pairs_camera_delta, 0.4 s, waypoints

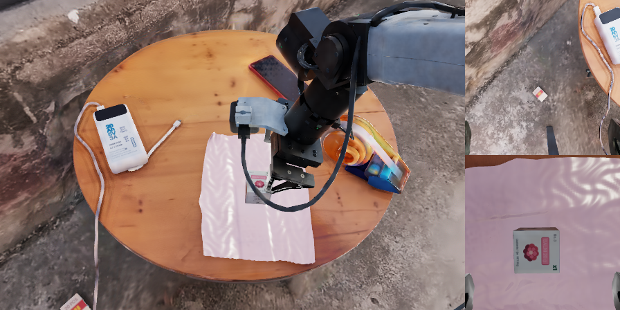R 63 10 528, -37 54 75, 4 -80 60, 97. L -412 -72 289, -7 13 99, 100 -3 7, 98. Camera 529, 5 -59 -81

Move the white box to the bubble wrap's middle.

R: position x=+6 y=-11 z=-23 rotation rx=-0.3 ry=-0.3 rz=-0.3 grip=+1 | L: position x=+0 y=+0 z=+0
